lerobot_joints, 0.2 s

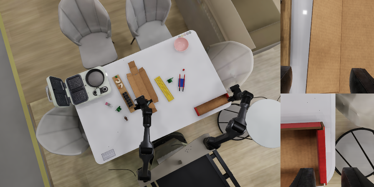R joints -54 112 -91 3 65 -54, 250 -626 76, 7 -9 -99, -1 -100 9, 23. L joints -26 132 -125 13 59 -31, 526 81 113, 50 -1 -87, 0 -100 1, 51. Camera 401 135 1497, 13 -5 -99, -42 -91 -1
{"right_j1.pos": -54.0, "right_j2.pos": 112.5, "right_j3.pos": -90.6, "right_j4.pos": 2.6, "right_j5.pos": 64.6, "right_j6.pos": -53.5, "right_grip.pos": 27, "left_j1.pos": -26.2, "left_j2.pos": 132.3, "left_j3.pos": -124.6, "left_j4.pos": 12.5, "left_j5.pos": 58.7, "left_j6.pos": -31.1, "left_grip.pos": 61}

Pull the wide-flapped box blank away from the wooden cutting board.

{"right_j1.pos": -54.0, "right_j2.pos": 110.1, "right_j3.pos": -90.7, "right_j4.pos": 2.4, "right_j5.pos": 65.6, "right_j6.pos": -53.4, "right_grip.pos": 29, "left_j1.pos": -26.2, "left_j2.pos": 132.3, "left_j3.pos": -124.6, "left_j4.pos": 12.5, "left_j5.pos": 58.7, "left_j6.pos": -31.1, "left_grip.pos": 62}
